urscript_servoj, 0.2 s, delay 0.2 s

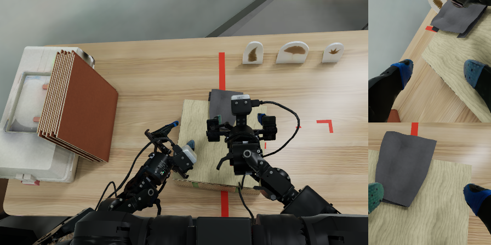R joints 10 14 -47 94 14 -44 -44, 334 -52 134, 74 0 -67, 2 -100 3, 94. L joints 3 -44 48 93 9 18 -2, 292 94 138, 84 -45 -31, -53 -52 -67, 63. Camera 1 5 928, 37 10 -92, 2 -99 -11
servoj([0.1806, 0.2379, -0.8135, 1.6323, 0.2413, -0.7599, -0.7603]) # right
rq_move(2) # right
servoj([0.0444, -0.7677, 0.8456, 1.6192, 0.1596, 0.3201, -0.0270]) # left
rq_move(84) # left

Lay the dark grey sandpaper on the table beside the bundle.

servoj([0.2518, -0.0356, -0.7726, 1.3698, 0.1042, -0.7703, -0.7527]) # right
rq_move(0) # right
servoj([0.0603, -0.8732, 0.8624, 1.5360, 0.2701, 0.3857, -0.2364]) # left
rq_move(97) # left
